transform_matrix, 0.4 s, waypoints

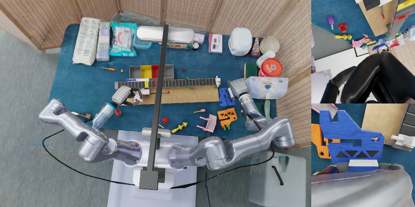R 400 -410 103, -2 9 -100, 93 36 1, 58, tips -15 90 130, -23 141 135, -28 81 85, -45 82 78, -63 85 73. L 286 107 187, -4 -91 -41, 94 -17 28, 20, tips -5 93 117, 14 117 145, 16 84 79, 34 89 74, 51 87 66. Camera -70 -10 1304, 29 3 -96, 9 -100 0
right matrix: -0.360 0.933 -0.022 0.400 0.928 0.360 0.092 -0.410 0.094 0.013 -0.996 0.103; gripper: 0.058; thumb: -0.015 0.090 0.130; index: -0.023 0.141 0.135; middle: -0.028 0.081 0.085; ring: -0.045 0.082 0.078; little: -0.063 0.085 0.073
left matrix: 0.327 0.944 -0.036 0.286 0.380 -0.166 -0.910 0.107 -0.865 0.283 -0.414 0.187; gripper: 0.020; thumb: -0.005 0.093 0.117; index: 0.014 0.117 0.145; middle: 0.016 0.084 0.079; ring: 0.034 0.089 0.074; little: 0.051 0.087 0.066

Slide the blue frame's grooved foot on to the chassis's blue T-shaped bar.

right matrix: -0.331 0.938 -0.100 0.369 0.902 0.345 0.259 -0.392 0.277 -0.005 -0.961 0.111; gripper: 0.014
left matrix: 0.437 0.882 -0.174 0.283 0.373 -0.354 -0.858 0.045 -0.818 0.310 -0.484 0.180; gripper: 0.025; thumb: -0.005 0.094 0.116
